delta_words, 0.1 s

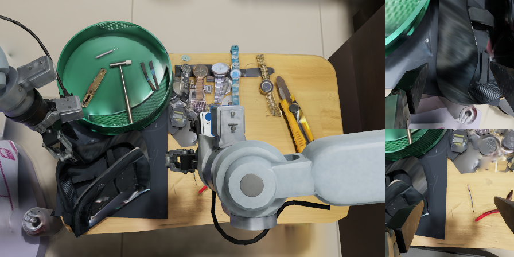R 71 763 135, -16 95 26, 98 14 10, 80. L -163 863 158, 40 87 -29, 32 -42 -85, 69. Camera 914, 9 97 24, 100 -9 0

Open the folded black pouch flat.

R right 0 close 1 L right 1 down 8 near 3 tipaway 0 close 1
